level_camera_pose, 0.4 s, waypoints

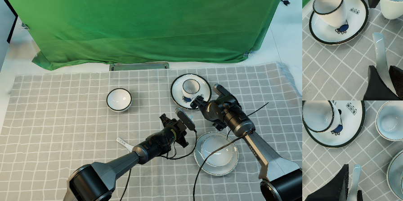R 191 837 346, -6 96 27, 74 23 -63, 93. L 95 882 316, 39 76 53, 61 22 -76, 23. Camera 971, -2 90 44, 100 2 0
R548709336494596527574523437093 L524721329539576553561522424023

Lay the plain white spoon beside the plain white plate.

R545708336485597521569526432094 L529720328535574557565525428000
